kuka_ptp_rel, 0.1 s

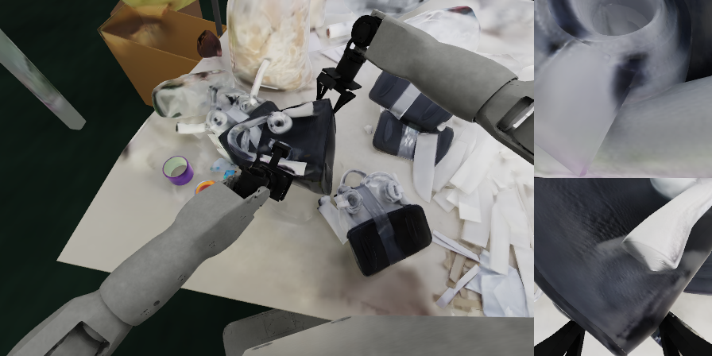R joints -56 -44 63 65 -3 14 87, 653 -275 246, -20 41 -89, 89 46 1, 56. L joints 29 29 -63 -103 59 54 -26, 502 -72 162, 40 -39 -83, -71 -71 -1, 67. Torso joints -205. Base. Head -15 63. Camera 175 42 840, 44 -12 -89, -27 -96 0

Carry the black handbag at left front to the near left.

R: PTP_REL {A1 0.58, A2 -0.23, A3 0.15, A4 2.28, A5 0.17, A6 -2.59, A7 -0.58}
R: GRIP(56.1)
L: PTP_REL {A1 1.72, A2 2.92, A3 -2.26, A4 -1.34, A5 2.12, A6 -1.39, A7 0.81}
L: GRIP(68.0)
